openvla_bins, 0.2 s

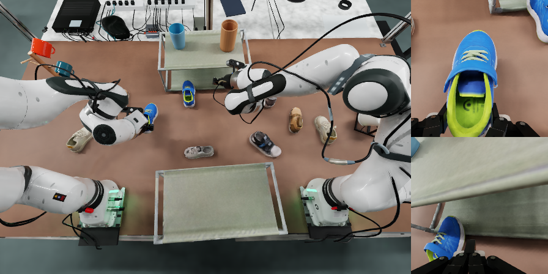R 50 -295 977, -54 -22 81, 83 -1 55, 0. L -306 -59 924, 6 -16 99, 100 8 -5, 55. Camera 932, -1 -35 -94

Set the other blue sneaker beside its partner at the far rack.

128 128 128 128 128 128 0 128 128 128 128 128 128 42
